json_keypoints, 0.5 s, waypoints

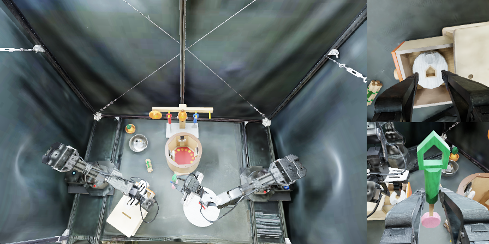R -49 13 335, 44 83 -35, 88 -47 0, 18. L -104 199 123, -9 -12 -99, -83 56 0, 32. Camera -204 -17 1252, 44 0 -90, 3 -100 1
{"right": {"points": [-101.8, -85.6, 377.5, -65.3, 22.3, 335.4, -32.2, 4.6, 335.4]}, "left": {"points": [-93.7, 213.4, 241.3, -125.8, 213.2, 122.8, -82.8, 183.9, 122.6]}}

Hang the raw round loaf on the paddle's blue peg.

{"right": {"points": [-102.0, -85.3, 377.8, -57.7, 18.2, 335.1, -40.1, 8.7, 335.1]}, "left": {"points": [-100.4, 206.9, 228.5, -131.4, 199.9, 110.4, -91.8, 174.4, 110.9]}}
